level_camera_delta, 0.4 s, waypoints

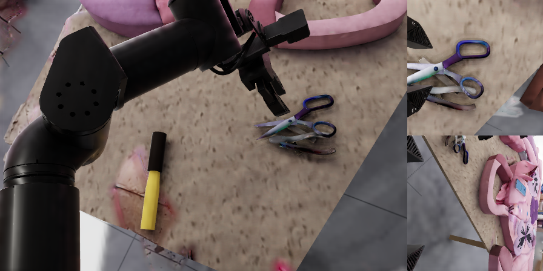R 456 542 85, -24 59 77, 96 0 29, 103. L 18 768 362, 36 91 -19, 9 -24 -97, 52. Camera 858, -20 92 35, 98 21 0

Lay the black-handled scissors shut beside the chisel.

L505507498498497498501
